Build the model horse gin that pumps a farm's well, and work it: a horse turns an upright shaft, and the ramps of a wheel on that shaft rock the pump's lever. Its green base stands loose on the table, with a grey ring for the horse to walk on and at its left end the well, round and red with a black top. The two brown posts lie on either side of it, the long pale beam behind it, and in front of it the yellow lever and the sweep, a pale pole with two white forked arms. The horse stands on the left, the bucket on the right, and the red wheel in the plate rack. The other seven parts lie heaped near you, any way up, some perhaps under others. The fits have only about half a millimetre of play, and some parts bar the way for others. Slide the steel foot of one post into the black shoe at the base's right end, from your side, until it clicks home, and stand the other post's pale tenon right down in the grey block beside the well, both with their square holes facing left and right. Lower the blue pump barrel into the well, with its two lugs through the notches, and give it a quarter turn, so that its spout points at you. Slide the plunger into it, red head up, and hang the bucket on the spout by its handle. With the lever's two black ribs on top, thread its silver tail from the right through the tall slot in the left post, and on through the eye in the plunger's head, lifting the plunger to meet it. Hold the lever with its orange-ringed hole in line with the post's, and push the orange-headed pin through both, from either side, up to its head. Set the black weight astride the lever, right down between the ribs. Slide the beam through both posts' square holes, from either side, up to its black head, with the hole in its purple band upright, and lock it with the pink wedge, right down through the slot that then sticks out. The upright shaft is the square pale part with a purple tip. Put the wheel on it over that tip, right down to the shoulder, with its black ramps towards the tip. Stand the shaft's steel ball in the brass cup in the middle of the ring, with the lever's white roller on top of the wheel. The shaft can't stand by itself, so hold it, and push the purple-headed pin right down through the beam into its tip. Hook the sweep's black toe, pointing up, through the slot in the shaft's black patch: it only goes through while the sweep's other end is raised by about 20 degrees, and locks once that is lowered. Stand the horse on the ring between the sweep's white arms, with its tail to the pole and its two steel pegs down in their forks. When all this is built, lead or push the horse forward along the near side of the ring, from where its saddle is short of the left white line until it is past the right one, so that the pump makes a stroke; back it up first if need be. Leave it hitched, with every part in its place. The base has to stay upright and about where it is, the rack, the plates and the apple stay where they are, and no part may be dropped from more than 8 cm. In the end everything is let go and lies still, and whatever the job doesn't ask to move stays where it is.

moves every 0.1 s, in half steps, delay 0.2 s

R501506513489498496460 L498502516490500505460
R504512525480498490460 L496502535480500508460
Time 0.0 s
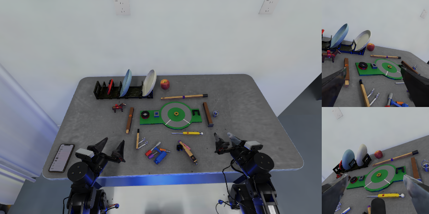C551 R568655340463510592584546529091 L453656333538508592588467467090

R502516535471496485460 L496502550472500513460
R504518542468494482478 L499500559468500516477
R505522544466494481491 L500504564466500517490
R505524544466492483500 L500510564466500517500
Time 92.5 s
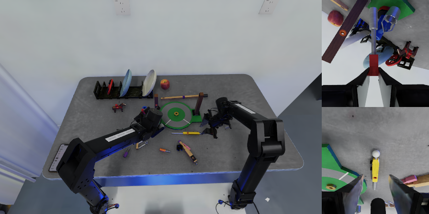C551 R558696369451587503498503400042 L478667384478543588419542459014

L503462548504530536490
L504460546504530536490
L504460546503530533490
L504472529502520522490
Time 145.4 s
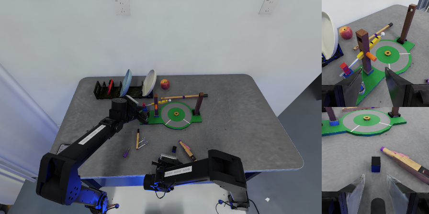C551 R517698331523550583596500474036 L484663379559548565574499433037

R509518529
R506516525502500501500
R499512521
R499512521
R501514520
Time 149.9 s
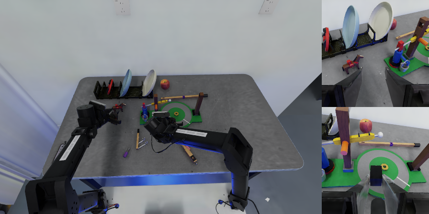C551 R510674377516547587598482492020 L444662378533547582593499463037

R473456567501488496490
R482470542501492496490
R480476537500490496490
R477474540500490496490
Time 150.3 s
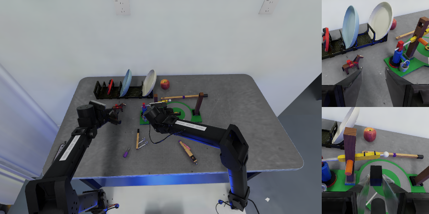C551 R507669387513546588597478497020 L444662378533547582593499463037

R481470544501492498490
R484476537501492498490
R485482529501492498490
R486486520
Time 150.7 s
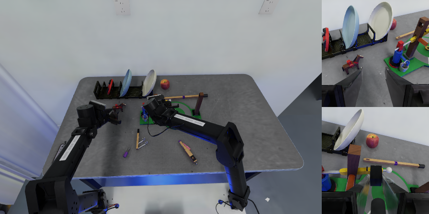C551 R504664394511546588597474502020 L444662378533547582593499463037

R489496517
R492502516
R494504517501496503490
R492502516503496503490
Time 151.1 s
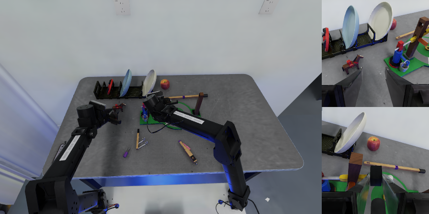C551 R504665397511547588596471503020 L444662378533547582593499463037

R491500518504496506490
R491506518503496503490
R491502514
R491498507
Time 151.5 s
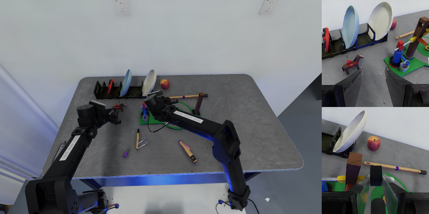C551 R504666399510547588595471505020 L444662378533547582593499463037

R490492505502498507490
R490492505502498507490
R492492505502498505490
R492494504502498505490
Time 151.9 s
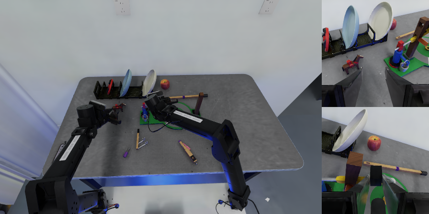C551 R504667399510547588595470505020 L444662378533547582593499463037

R494494504
R495496502
hold
hold
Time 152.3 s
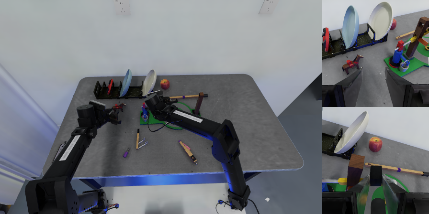C551 R503666400508546588596472506020 L444662378533547582593499463037

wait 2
R502506501502500501490
R504512501504500501490
R504512500
R504504500
R504500500
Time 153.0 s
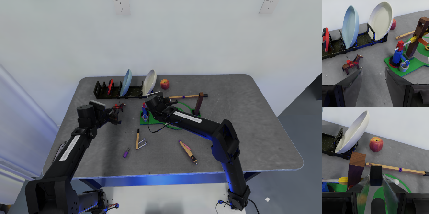C551 R503668400508546589596473506020 L444662378533547582593499463037

R506502500
R506504500
R504500500
R503496499
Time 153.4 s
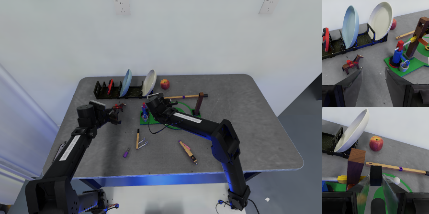C551 R504670400508545589596473505020 L444662378533547582593499463037

R503494499
R503496499
R503494499
R502496501
hold
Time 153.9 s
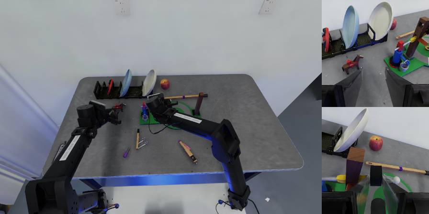C551 R504670400508545589596473505020 L444662378533547582593499463037

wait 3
R502506501499502502490
R506514500497504503490
R506520500496502505490
R506524500498502506490
R504518500498500510490
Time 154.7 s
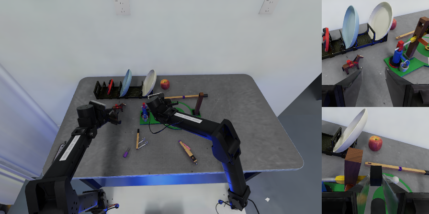C551 R505671400508546589596474505020 L444662378533547582593499463037

R502510501499500515490
R501506503499500519490
R500508500499500519490
R500510500499500519490
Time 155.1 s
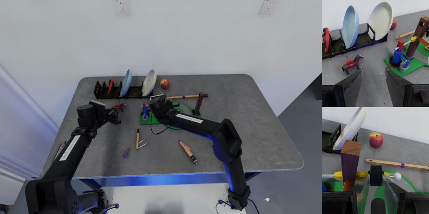C551 R506673400505547588598481505020 L444662378533547582593499463037

R500508500499500521490
R500508500497500520490
R500508500497500520490
R498510499499500521490
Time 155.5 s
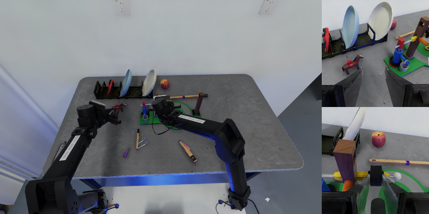C551 R506674400499548588600492505020 L444662378533547582593499463037

R498510499499500521490
R498510499499500519490
R498508499498500518490
R497506501498500512490
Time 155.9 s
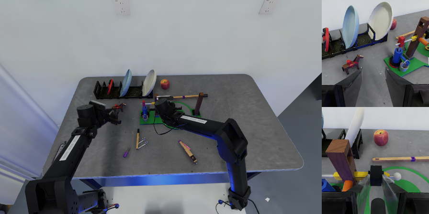C551 R506676400494548588600503505020 L444662378533547582593499463037

R497504501499500508490
R498504499
hold
hold
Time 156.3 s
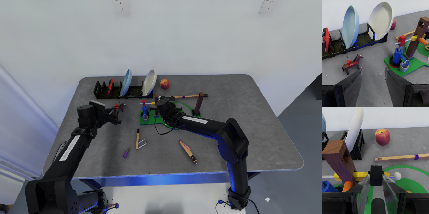C551 R506676400491547588599509505020 L444662378533547582593499463037

hold
R498502499498500499514 L529500502
R498502499498500499510 L559502503503502499500
R500502500498500499508 L548500503
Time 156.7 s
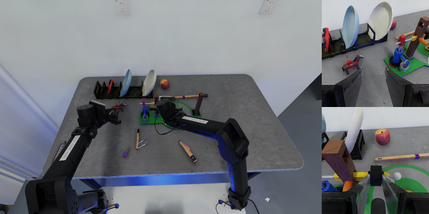C551 R506676400491548588599509505021 L445663378534548581592499462037

R504496482 L545498504
R506484466 L558498504503496499500
R507474458 L573500506503500497500
R521464478500504504500 L568500506505498498500
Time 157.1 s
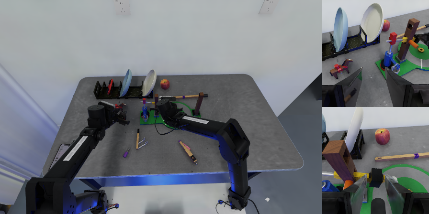C551 R507675398491548587599510505029 L458663378536546581592500460037

R540458500497510508500 L568500506505496498500
R549452512497512509500 L570498507505496498500
R551452519493512512500 L569498509505496498500
R549454522493512514500 L569494509505498498500
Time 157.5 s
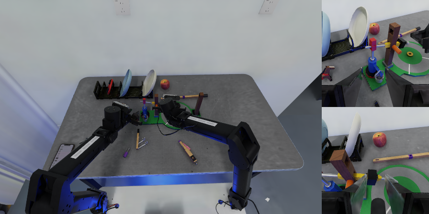C551 R512666396492548588599514501029 L473664378538544581591499458037

R554456526492512516500 L571490509506498496500
R533476514495508509500 L541490509505496498500
R535476515496508511500 L541492509505496498500
R544474519493510514500 L554492509505496498500
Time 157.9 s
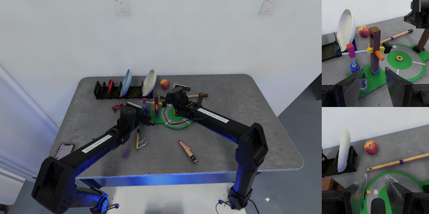C551 R521657401494549587597524493029 L486665378539543581590499457037

R558460528493516519500 L574492506505500498500
R562466527492518521500 L572496507505498498500
R559478524490516520500 L571492509506496496500
R557484523490514522500 L571492509506496496500
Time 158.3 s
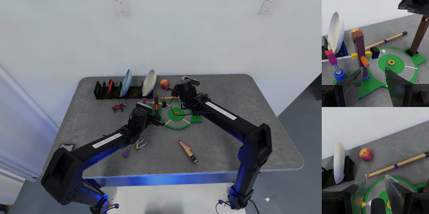C551 R531651406496552586592534483029 L499665379540541582590500456037

R557490525492516523500 L572492507505498498500
R553500524492516523500 L572494507505498498500
R551504523490516520500 L572496507505498498500
R549512522490516520500 L572496507505498498500
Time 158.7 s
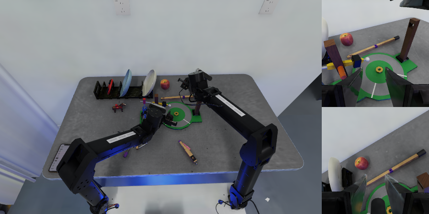C551 R542648411497555584584547472029 L514664380542539582589500455037

R550518521490516522500 L572496507505498498500
R548524520490516522500 L572496507506498496500
R546528519492516523500 L572498507503498497500
R544532520492516523500 L572498507503498497500
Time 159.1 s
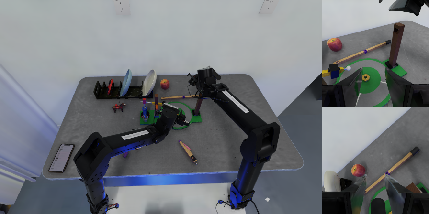C551 R552650416498559581573556461029 L529664380543536583589500454037

R543536522492516523500 L571500505
R545546523491518524500 L571504505504498500500
R547552524493520525500 L571504505
R538546518492516521500 L556504506
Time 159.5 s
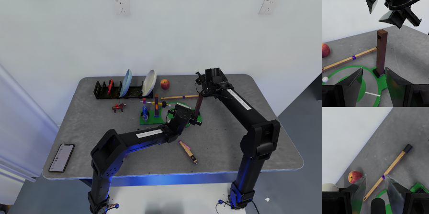C551 R561655420498562578559564450029 L544664381545533583588499453037

R534548519492514521500 L526504503
R535554521494516523500 L503506503
R535558520494516521500 L496504505
R534562519492516521500 L496504505
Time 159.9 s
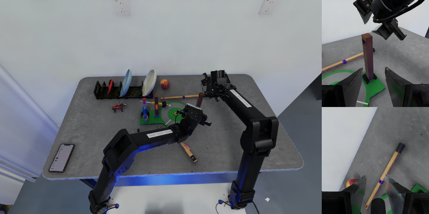C551 R569665423497565576543569442029 L551664381545532583588500453037

R531562520494516521500 L496504505
R532564518494516521500 L496504505
R529568519492516521500 L499504504
R524564522494516521500
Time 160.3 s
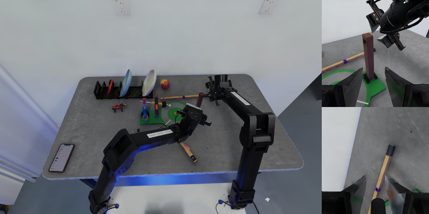C551 R576676427496568573526571435029 L551664381544532584588500453037

R521560518493514519500
R516544514497510514500
R509534516497506508500
R503528520
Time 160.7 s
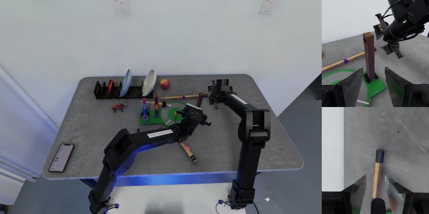C551 R580687430494570571512571430029 L551664381544532584589500454037

R502528518
R503522516499502502500
R503518514
R502516511
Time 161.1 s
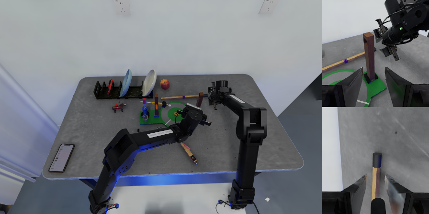C551 R580691433494571571509571430029 L551664381544532584589500454037

R503518510
R502518511
R502516511498502499500
R502512507
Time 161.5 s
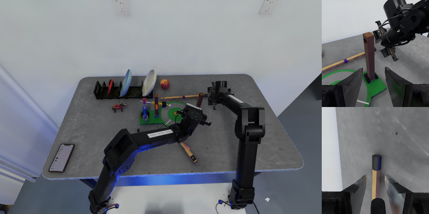C551 R581694435494570571508571430029 L551664381544532584589500454037

R502508501
R503508499
R503510499
R501508498
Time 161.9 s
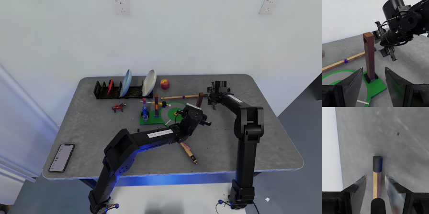C551 R581694436494570571508571430029 L551664381544532584589500454037

R503510499
R503508499
R501504498
hold
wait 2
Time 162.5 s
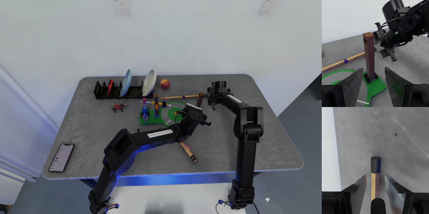C551 R581695436494571570508570429029 L551664381544532584589500454037

R497514514
R497524526502498501500
R497526520
R498518518
R496510522
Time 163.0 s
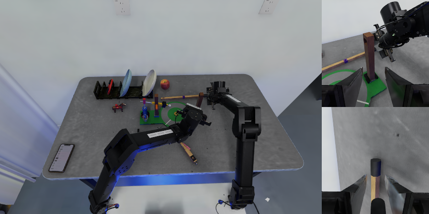C551 R581699439494571570508570429029 L551664381544532584589500454037

R497512520
R496514516
R496510511
R495508509
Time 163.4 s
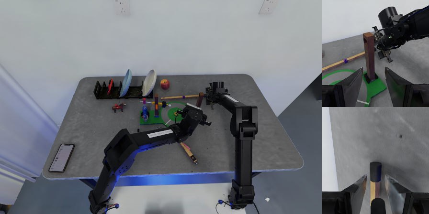C551 R581701442494571571508571430029 L551664381544532584589500454037

R496510511
R496512511
R495512509
R496506505
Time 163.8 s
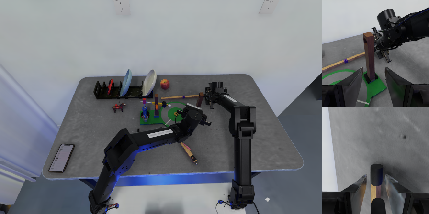C551 R581703444494570571508571430029 L551664381544532584589500454037

R497502501
hold
R496502500
R496502500
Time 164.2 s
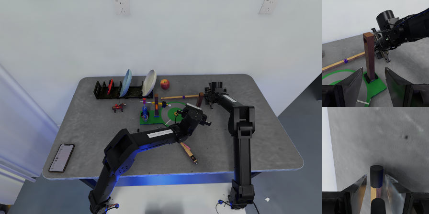C551 R580704445494570571508571430029 L551664381544532584589500454037

hold
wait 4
R500500500500498500495
R500500500500500500495
R500504504
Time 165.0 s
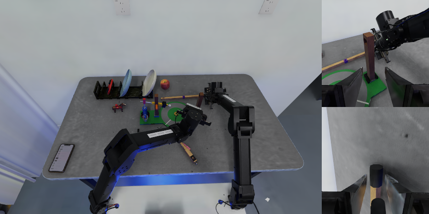C551 R580704445493570571508571430028 L551664381544532584589500454037

R502508507498500499500
R502508505
R502504501
hold
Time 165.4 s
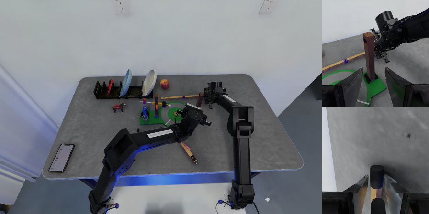C551 R580705446493571570508571430025 L551664381544532584589500454037

hold
hold
R503500499500500500475
R503500499500500500475
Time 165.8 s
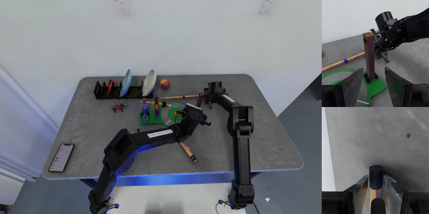C551 R580705446493571570508570429025 L551664381544532584589500454037

R503500499500500500480
R503500499500500500480
R503500499500500500480
R501482498
R498464499
R500448500
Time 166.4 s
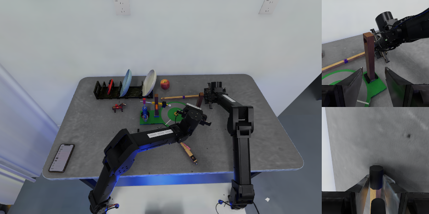C551 R580705446493571570509570429021 L551664381544532584589500454037

R501434503
R523432496504504500490
R543434488504508500490
R533454491504506500490
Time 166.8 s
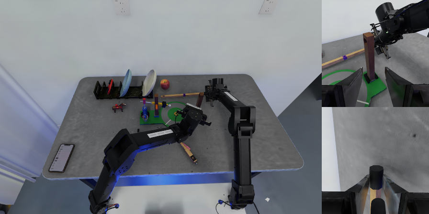C551 R580696445493572569509570429021 L551664381544532584589500454037

R541466487504508500490
R552472481504510500490
R560462482508510501490
R565454486511508500490
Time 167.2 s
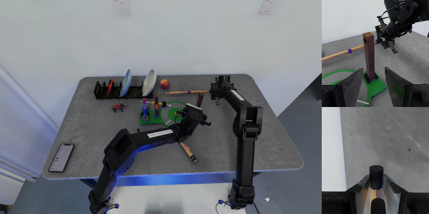C551 R589691441497572570505570428021 L551664381544532584589500454037

R566456484509508499490
R558460481506506500490
R557462478506504500490
R560462477506504500490
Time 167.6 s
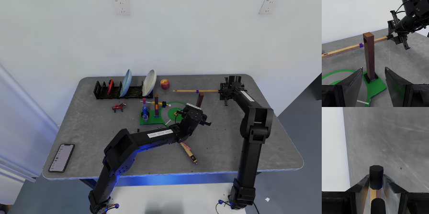C551 R603685437503569572501572431021 L551664381544532584589500454037

R558464477504504500490
R558464475
R557464472503502499490
R557466472
